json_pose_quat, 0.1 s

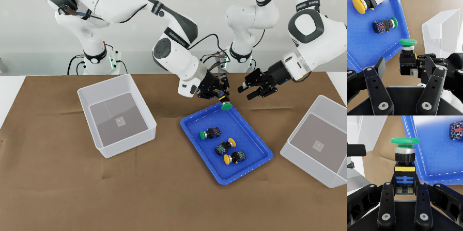R 449 205 169, -5 70 -71, 5 -71 -70, 32. L 493 266 223, 5 -70 -71, 5 -71 71, 66. Camera 1035 -26 874, -57 3 -82, 3 100 2
{"right": {"position": [0.449, 0.205, 0.169], "rotation": [0.379, -0.925, -0.033, 0.014], "gripper": 0.032}, "left": {"position": [0.493, 0.266, 0.223], "rotation": [0.381, 0.924, 0.035, 0.014], "gripper": 0.066}}

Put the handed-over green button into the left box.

{"right": {"position": [0.450, 0.208, 0.170], "rotation": [0.381, -0.924, -0.033, 0.016], "gripper": 0.000}, "left": {"position": [0.496, 0.266, 0.223], "rotation": [0.381, 0.924, 0.035, 0.012], "gripper": 0.067}}
